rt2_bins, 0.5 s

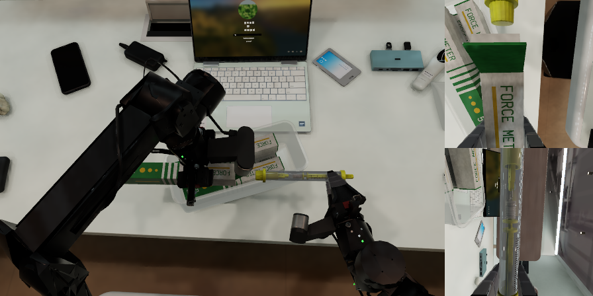R 283 -133 172, 96 28 -1, 1 2 100, 17. L 286 97 182, -1 -17 -99, -100 -2 2, 32. Camera 3 4 850, 45 9 -89, 5 -100 -7

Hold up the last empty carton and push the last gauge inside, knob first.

0 127 153 128 128 129 126 243 128 128 128 128 128 128 176
